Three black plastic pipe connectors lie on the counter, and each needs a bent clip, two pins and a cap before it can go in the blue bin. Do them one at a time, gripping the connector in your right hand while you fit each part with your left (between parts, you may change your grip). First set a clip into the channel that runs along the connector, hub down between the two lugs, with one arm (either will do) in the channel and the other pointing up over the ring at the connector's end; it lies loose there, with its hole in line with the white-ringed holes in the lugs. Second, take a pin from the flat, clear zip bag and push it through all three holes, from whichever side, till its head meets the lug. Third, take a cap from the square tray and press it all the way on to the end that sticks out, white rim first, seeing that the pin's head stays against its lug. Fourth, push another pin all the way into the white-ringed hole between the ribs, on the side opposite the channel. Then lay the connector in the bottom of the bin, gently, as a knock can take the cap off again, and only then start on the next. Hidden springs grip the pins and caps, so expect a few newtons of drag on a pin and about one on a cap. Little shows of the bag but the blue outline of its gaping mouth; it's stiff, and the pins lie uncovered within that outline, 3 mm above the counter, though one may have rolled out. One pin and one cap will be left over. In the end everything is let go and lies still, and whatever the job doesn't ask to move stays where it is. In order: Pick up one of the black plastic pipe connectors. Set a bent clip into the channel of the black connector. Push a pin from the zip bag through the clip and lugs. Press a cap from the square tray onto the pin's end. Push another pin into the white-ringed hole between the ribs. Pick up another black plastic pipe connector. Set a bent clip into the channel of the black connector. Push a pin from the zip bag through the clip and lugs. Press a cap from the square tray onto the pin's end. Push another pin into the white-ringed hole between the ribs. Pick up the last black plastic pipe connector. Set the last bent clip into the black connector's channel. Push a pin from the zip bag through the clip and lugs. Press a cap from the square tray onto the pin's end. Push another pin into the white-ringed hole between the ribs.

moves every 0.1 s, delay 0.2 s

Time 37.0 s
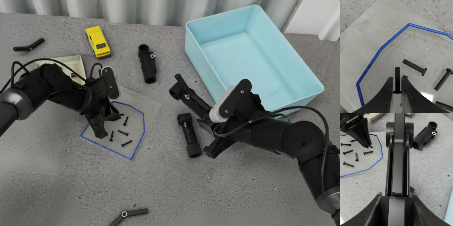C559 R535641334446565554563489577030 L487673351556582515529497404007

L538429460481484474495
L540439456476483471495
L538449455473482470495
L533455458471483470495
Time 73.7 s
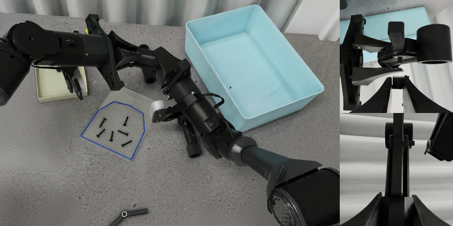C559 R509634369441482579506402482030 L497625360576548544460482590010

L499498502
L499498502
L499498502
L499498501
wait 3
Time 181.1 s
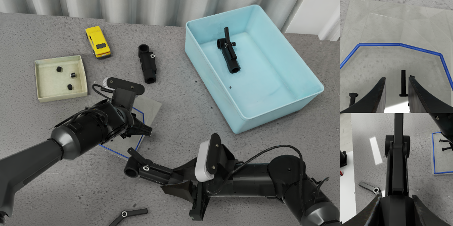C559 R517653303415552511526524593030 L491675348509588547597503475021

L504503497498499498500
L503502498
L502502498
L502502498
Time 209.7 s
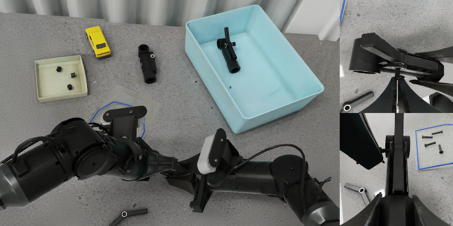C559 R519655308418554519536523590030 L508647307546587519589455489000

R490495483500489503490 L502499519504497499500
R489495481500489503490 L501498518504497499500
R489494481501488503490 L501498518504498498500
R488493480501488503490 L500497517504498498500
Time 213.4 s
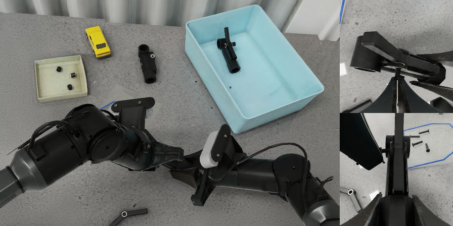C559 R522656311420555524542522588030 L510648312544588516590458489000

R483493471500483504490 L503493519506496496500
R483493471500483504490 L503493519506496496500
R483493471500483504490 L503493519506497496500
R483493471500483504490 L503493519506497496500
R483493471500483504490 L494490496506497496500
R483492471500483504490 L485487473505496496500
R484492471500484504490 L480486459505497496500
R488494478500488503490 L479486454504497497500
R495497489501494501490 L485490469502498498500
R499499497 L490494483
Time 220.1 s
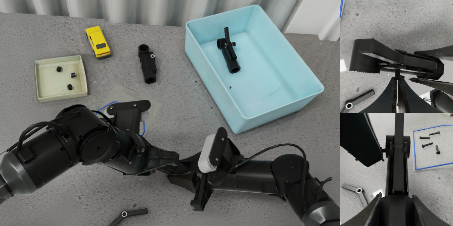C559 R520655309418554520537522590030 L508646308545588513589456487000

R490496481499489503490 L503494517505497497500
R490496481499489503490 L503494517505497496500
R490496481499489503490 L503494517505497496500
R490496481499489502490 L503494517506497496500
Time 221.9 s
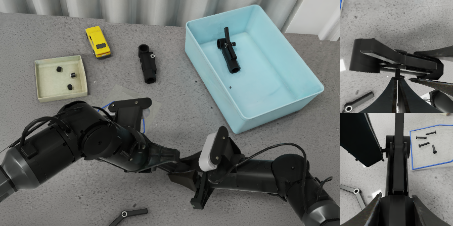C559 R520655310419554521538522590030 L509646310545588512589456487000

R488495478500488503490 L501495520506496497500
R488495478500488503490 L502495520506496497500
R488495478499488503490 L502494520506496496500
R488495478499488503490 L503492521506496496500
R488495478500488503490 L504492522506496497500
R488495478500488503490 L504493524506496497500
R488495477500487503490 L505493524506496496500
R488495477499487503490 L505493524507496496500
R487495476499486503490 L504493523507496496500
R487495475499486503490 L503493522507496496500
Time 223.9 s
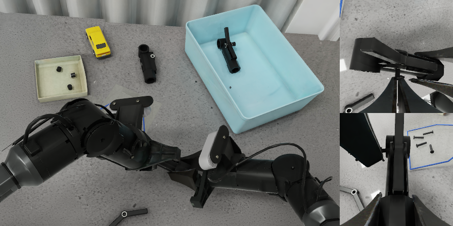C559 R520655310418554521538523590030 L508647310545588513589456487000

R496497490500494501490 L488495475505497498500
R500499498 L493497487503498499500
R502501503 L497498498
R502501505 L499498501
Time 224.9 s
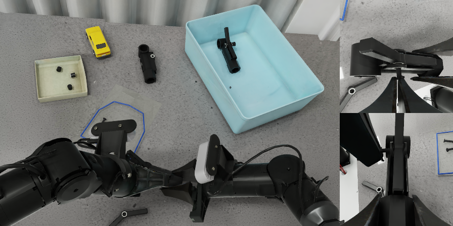C559 R516653302415551509524524594030 L504645300547586521588455488000

R501500503 L501499504
R501500503 L501499504
R501500503 L501499504
R501500503 L501499503
R501500503 L501499504
R501500503 L501499503
R501500503 L501499503
R501500502 L501499503
R501500502 L501499503
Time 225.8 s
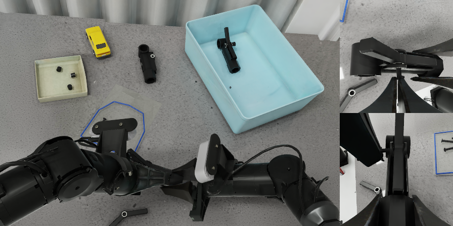C559 R517654303415551510525524594030 L504645301547586521588455488000

R501500502 L501499502
L501499502
L501499502
L501499502
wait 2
L500499503
L500500505
L501501507
L501501509
R500500498 L502501510
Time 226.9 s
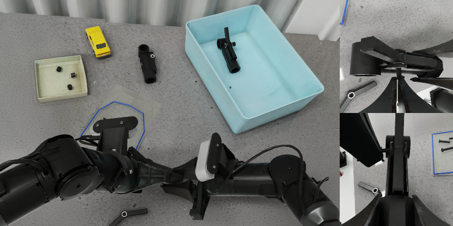C559 R517653304415551511526524594030 L505645302547586522588455488000

R499500497 L502502510
R498500496 L501502511
R497499495 L501502512
R497499493499497500490 L501502513
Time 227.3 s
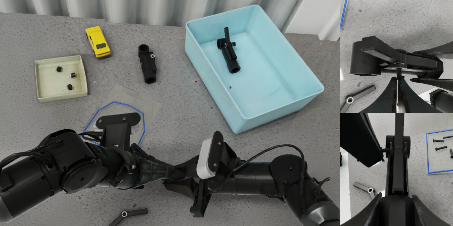C559 R518654305416552514529523593030 L506646304547586521588455487000

R496499492499496501490 L501502513
R495498490499495501490 L501502513
R495498489499494501490 L500502514
R494497487499493502490 L500502515502498500500
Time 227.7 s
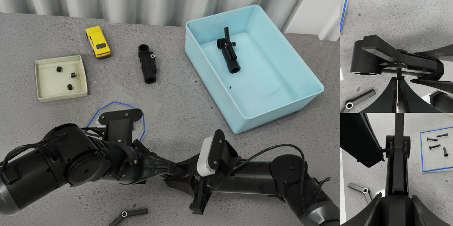C559 R519654307417553517533523592030 L507646306547586521588454487000

R493497486499492502490 L500502516
R493497485499491502490 L500502517
R492497484499491502490 L500502517
R491496482499490502490 L499502517
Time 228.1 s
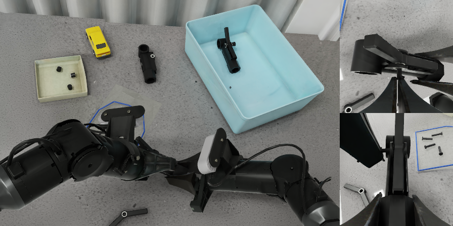C559 R519655308418553519535522591030 L507647308547586520588454487000

R490495481499490502490 L499501517502498500500
R489495480499489502490 L498501515502498499500
R489495479500488503490 L498501513502497499500
R489495479500488503490 L498500513502497499500
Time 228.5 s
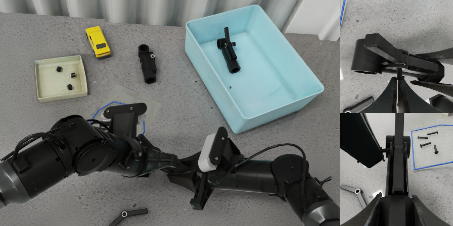C559 R520655309418554521538523590030 L508647309547586519588454487000

R489495478500488503490 L498500512502497500500
R489495478500488503490 L498500512502497499500
R489495478500487502490 L498500512502497499500
R489495478500487502490 L498501512503497499500
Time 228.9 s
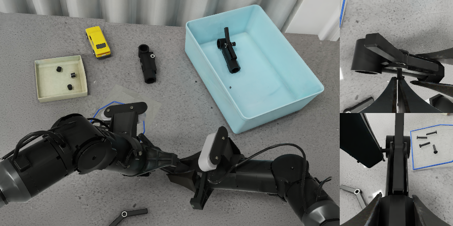C559 R520655309418554521538523590030 L508647310547586519588454487000

R489495478500488503490 L497501512503497499500
R489495478500488503490 L499500513503497499500
R489495478500487502490 L500499513503497499500
R489495478500487502490 L501498515503497499500
R489495478500488503490 L503499517503497499500
R488495478500487503490 L503499518503497499500
R488495477500487503490 L503499519503497499500
R487494476500486503490 L502499518503497499500
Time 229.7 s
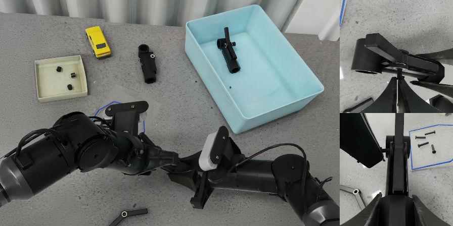C559 R521655310419554522539523589030 L509647310547586519588455487000

R486494475500486503490 L502499517503497498500
R485494474500485503490 L501499516504497498500
R485494473499485503490 L501498516504497498500
R485494473499485503490 L500499516504497498500
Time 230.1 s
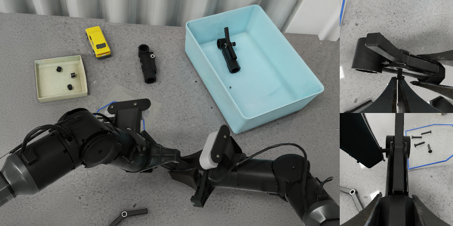C559 R521655311419554523541522589030 L509647311546587518589455488000

R485494473499485503490 L501498515504497498500
R485494473500485503490 L500498515504497498500
R485494473500485503490 L500498515504497498500
R485494473500484503490 L500498515504497498500
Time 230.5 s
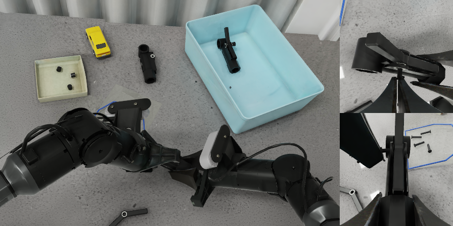C559 R521655311419554524541522588030 L509648311546587518589455488000

R485494473500484503490 L500498515504497498500
R485494473500485503490 L501497516504497498500
R485494473500485503490 L501495517504497498500
R485494473500484503490 L502493518504497498500
R485494472500484503490 L502491519504497498500
R485494472500484503490 L503492520505497497500
R485494472500484503490 L504493521505497497500
R484494471500484503490 L504493522506497496500
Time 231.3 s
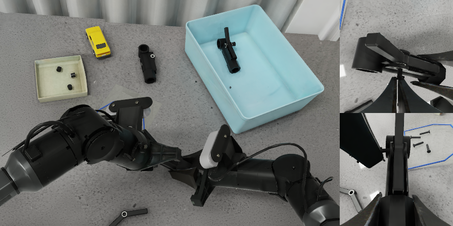C559 R521655311419554524541522588030 L509647312545588517589457488000

R484494471500483503490 L504494522506497496500
R484494470499483503490 L504493520506497496500
R483494469499483503490 L503493520506496496500
R483493469499482504490 L503493519506496496500
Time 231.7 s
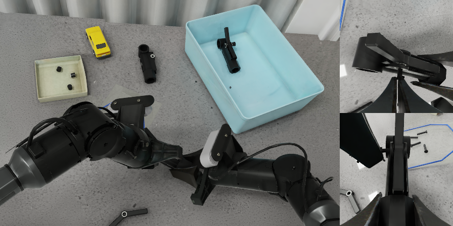C559 R522655312420554525543522588030 L510648313544588516589457487000

R483493469500482503490 L503493518505496496500
R483493468500482503490 L503493518505496496500
R483493468500482503490 L503493518506497496500
R483493469500482503490 L503493518506497495500
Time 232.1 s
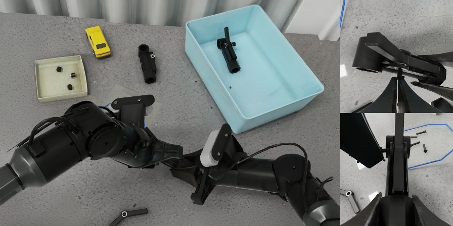C559 R522655312420554526543522587030 L510648313544588516590457487000

R483493468500482503490 L503493518506496495500
R483493468500482503490 L502493520506496495500
R483493469500482503490 L501492522506496496500
R483493469500482503490 L502493523506496496500
R483493468500482503490 L503493525506496496500
R482493468500481503490 L503494524506496495500
R482493467500481504490 L503494524506496495500
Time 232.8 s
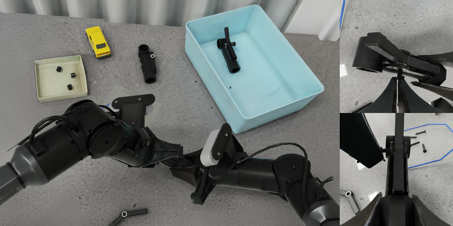C559 R522655312420554526544523587030 L510648313544588516590457487000

R482493466500481504490 L503493523506496495500
R482493466500480504490 L503493523506496495500
R481493466500480503490 L502493522506496496500
R481493465500480503490 L502494522506495496500
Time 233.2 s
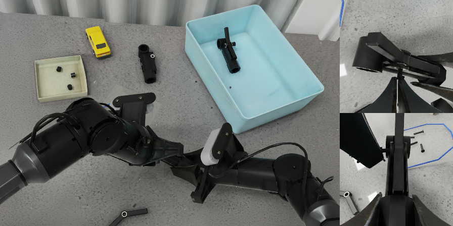C559 R522655313421555527545523587030 L510648314545588516589457487000

R481493465500480503490 L502493521507495496500
R481493465500480503490 L502493521506495495500
R481493465500480503490 L502493521507496496500
R481493465500480503490 L502493521507496496500
R481493465500480503490 L494492499506496495516
R481493465500480503490 L486492476506496495516
R481493466500480503490 L483492463506496496512
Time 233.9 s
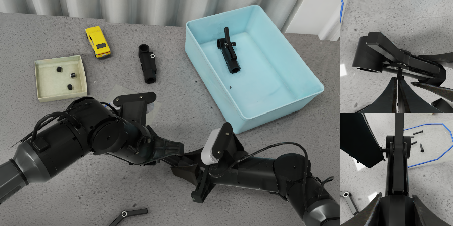C559 R522656313421555527545523586030 L510648314545588515589457487002

R485493471501483503490 L485490456504497496500
R491495481501489502490 L491491470502498496500
R496497490501494501490 L495493483
R499500497 L497497494
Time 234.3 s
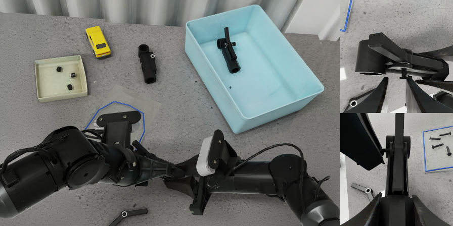C559 R517654305415552513530525592030 L505647304546586522589456488016

L499499497
L499500499
L500501500
L500501501
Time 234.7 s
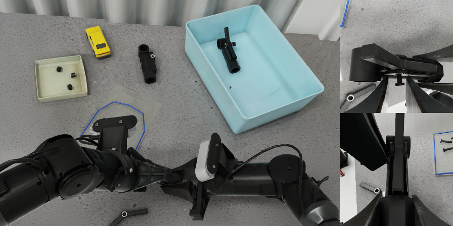C559 R516653303414551510526525593030 L505646303547585523588454489016

L500501501
hold
hold
hold
hold
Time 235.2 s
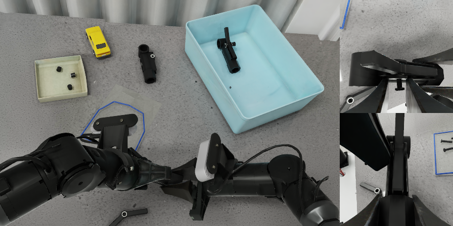C559 R517653303415551510526524594030 L505646304547585523588454489016

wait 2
L500500498
L500500497
L499500497499501501500
L499500497
L499500497
L499501497
L499501497
L500501498
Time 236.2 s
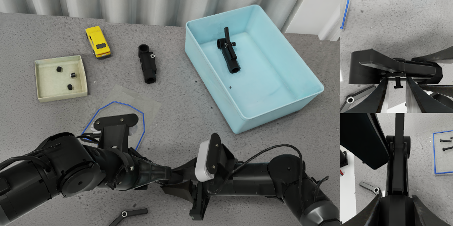C559 R517654303415551510526524594030 L505646304547585523588454488016

L500501498
L500500498
L500501498
L500501498
L500501498
L500501498
L500501498
L500501498
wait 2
L500500496
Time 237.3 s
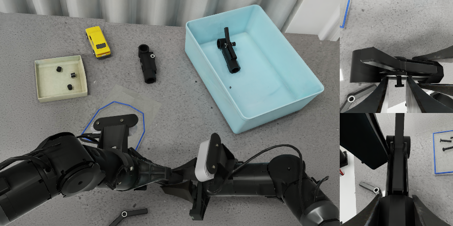C559 R517654303415551510526524593030 L505646303547586522588455488016

L499499493
L498499492499500500500
L497499492
L496499495
L496498497
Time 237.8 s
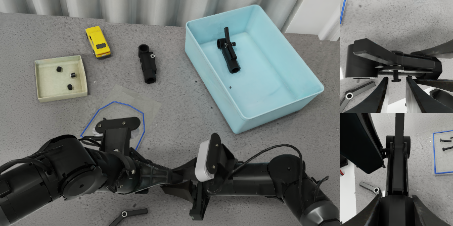C559 R517654303415551510526524593030 L506646302547586521588455488016

L497499500
L497500502
L498500504
L498500506
L499500507
L499501507
L499501506
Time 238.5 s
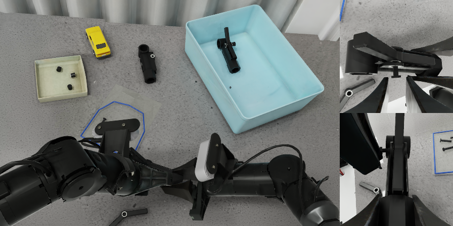C559 R517654303415551510526524593030 L506646301547586521588455488016

L499501504
L500500504
L500500503
L500500503
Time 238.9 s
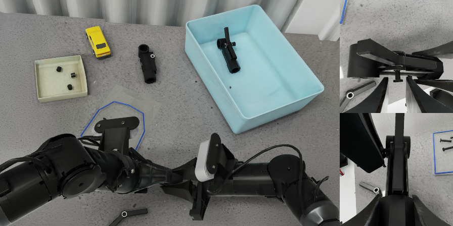C559 R517654303415551510526524593030 L505646302547586521588455489016

L499500503
L500500503
L500500503
L499500503
L499500503
L500500503
L500500503
L499500503
L499500503
L500500503
L500500503
L500500503
L499500503
L499500503
L500500503
L500500503
L500500503
L499499503
L500499503
L500500502
L500500502
hold
L499499499
L498498497
L497497495
L496497494
L496497495
L496498496
L497499498
L497500500
L498500502
